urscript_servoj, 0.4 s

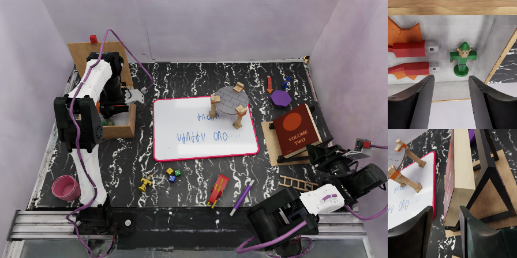R joints -66 48 14 5 -71 7, 219 -399 153, 98 11 -16, 1 -84 -54, 35. L joints -3 124 111 -82 -5 81, 396 335 104, -9 8 -99, -99 -11 8, 47. Camera -168 12 930, 51 -1 -86, 0 -100 1
servoj([-1.1503, 0.8353, 0.2491, 0.0946, -1.2408, 0.1232]) # right
rq_move(156) # right
servoj([-0.0472, 2.1703, 1.9327, -1.4261, -0.0881, 1.4117]) # left
rq_move(124) # left

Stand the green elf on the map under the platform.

rq_move(154) # right
servoj([-0.0577, 2.1748, 1.8762, -1.4406, -0.1174, 1.4258]) # left
rq_move(121) # left
